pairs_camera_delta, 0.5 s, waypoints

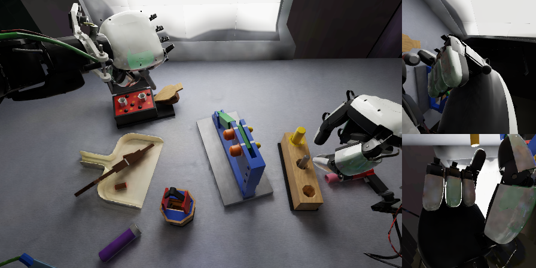R 214 28 433, -87 7 48, -24 79 -56, 25, tips 47 97 69, 48 47 72, 23 73 8, 36 71 -7, 49 71 -22. L -124 -137 523, 17 36 92, 83 -55 6, 19, tips 28 -96 75, 28 -49 77, 18 -73 13, 35 -70 1, 50 -70 -13. Camera 500, -4 -57 -82

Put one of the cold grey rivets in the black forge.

R: position x=+10 y=+5 z=+12 rotation rx=-0.5 ry=+5.4 rz=-3.3 grip=+6 thumb thumb_x=+0 thumb_y=-1 thumb_z=+0 index index_x=+0 index_y=+1 index_z=+0 | L: position x=-14 y=-3 z=+15 rotation rx=+0.7 ry=-8.0 rz=+4.7 grip=-19 thumb thumb_x=+0 thumb_y=+0 thumb_z=+0 little little_x=+0 little_y=+0 little_z=+0
